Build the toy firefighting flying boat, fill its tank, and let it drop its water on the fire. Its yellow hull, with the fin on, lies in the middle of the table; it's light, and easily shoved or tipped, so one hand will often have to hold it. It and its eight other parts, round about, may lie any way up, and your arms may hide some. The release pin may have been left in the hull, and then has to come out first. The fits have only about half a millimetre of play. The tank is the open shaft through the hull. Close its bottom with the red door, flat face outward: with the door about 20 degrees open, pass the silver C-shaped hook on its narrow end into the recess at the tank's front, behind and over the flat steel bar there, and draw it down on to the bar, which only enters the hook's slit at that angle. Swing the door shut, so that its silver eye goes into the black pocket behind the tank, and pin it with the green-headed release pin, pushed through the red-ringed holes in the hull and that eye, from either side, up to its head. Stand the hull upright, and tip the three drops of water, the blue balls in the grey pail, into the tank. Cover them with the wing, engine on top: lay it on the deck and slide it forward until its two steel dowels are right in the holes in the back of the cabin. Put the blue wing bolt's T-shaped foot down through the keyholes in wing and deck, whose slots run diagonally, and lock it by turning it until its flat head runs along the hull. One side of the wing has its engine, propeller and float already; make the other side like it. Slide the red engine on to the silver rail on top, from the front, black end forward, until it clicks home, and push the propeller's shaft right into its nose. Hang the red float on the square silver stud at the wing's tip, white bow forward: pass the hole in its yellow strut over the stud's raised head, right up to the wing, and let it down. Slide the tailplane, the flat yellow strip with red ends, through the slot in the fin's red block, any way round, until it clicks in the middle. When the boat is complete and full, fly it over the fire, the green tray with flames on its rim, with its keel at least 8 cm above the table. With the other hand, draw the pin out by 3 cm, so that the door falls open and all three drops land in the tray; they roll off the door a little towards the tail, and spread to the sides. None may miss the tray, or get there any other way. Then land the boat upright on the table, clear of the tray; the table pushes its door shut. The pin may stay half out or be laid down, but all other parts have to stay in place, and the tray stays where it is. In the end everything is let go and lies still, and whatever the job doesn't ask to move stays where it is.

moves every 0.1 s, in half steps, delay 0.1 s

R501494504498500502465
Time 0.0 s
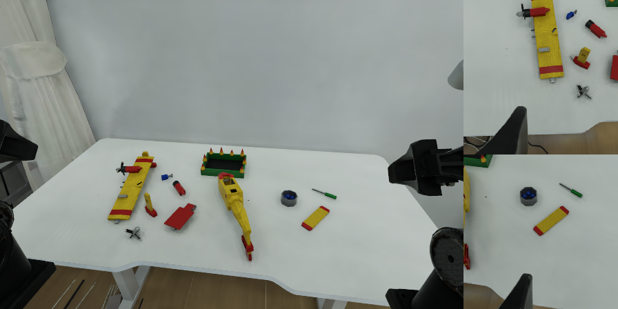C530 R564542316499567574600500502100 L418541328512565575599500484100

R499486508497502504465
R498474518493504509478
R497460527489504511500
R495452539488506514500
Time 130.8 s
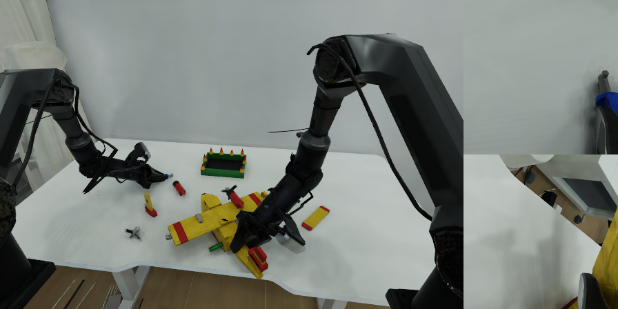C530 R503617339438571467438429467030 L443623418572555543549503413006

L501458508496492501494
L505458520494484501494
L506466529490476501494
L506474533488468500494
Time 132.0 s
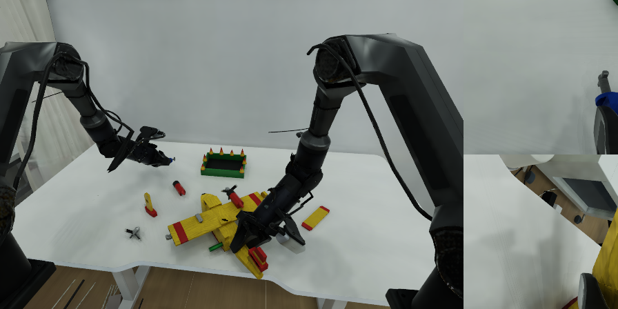C530 R503617339438571467438429467030 L447613429548565559583489445007

L507480505485464492494
L508480501485464490494
L508480499483464490494
L509482493482464488494
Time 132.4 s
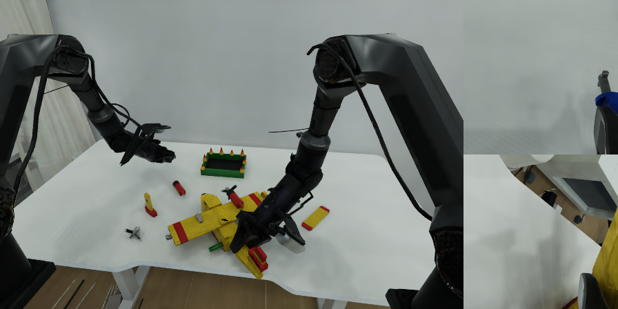C530 R503617339438571467438429467030 L448610429539569561591481463007

L511482491482466488494
L512482486482466488494
L514484482482466488494
L516484480480466488494
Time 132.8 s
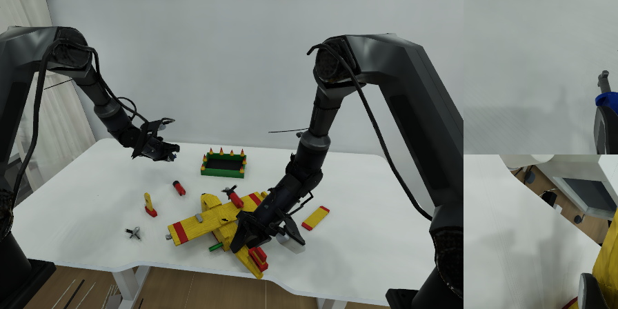C530 R503617339438571467438429467030 L450609427531574560595474483007

L517484476480468486494
L516484472480468486494
L518486469480468486494
L520486467480468484494
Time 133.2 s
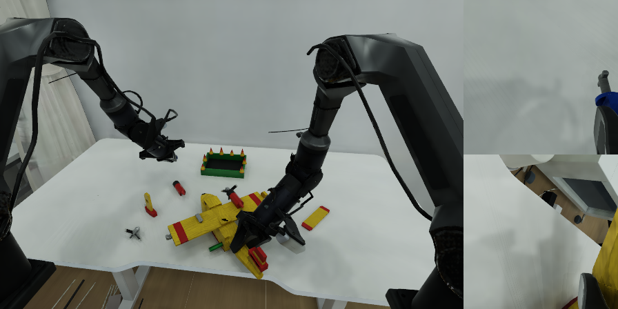C530 R503617339438571467438429467030 L454607423525578557594467504007

L524486465480468484494
L525486460478470485494
L525486458478472485494
L526488454478472485494
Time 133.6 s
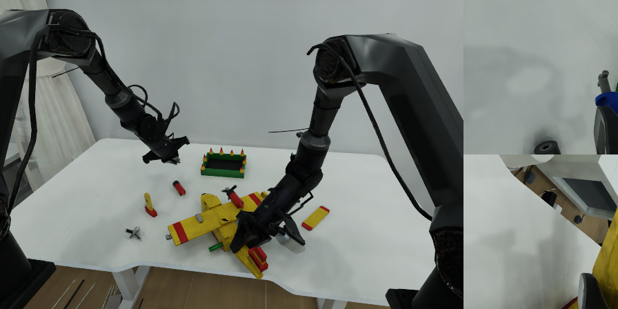C530 R503617339438571467438429467030 L458605417522583551589462524007

L528488454476472485494
L530488450476472485494
L531486447476472485494
L533486445476472483494
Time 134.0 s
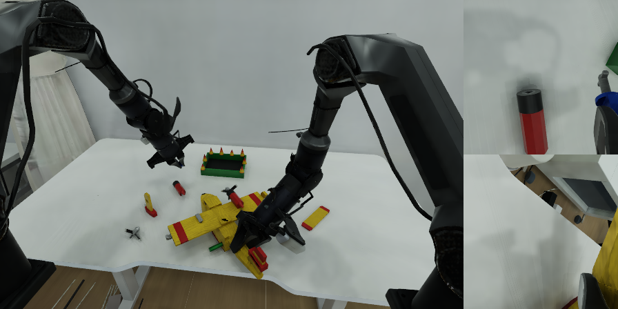C530 R503617339438571467438429467030 L463604409521588543581459542007

L535486443474474483494
L536484439474476483494
L536484437474476485494
L538482435472478486494
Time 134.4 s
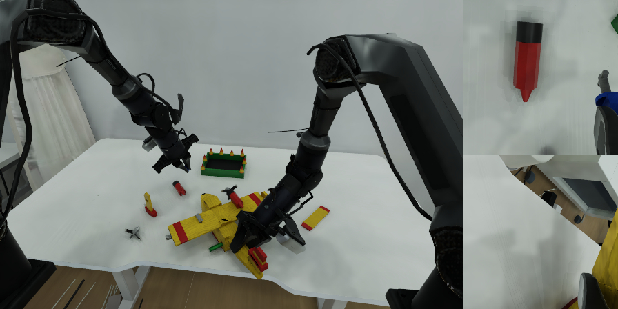C530 R503617339438571467438429467030 L469602400524591534570460559007

L538482435472476486494
L540482432470478486494
L541480430470478486494
L541478426470478484494
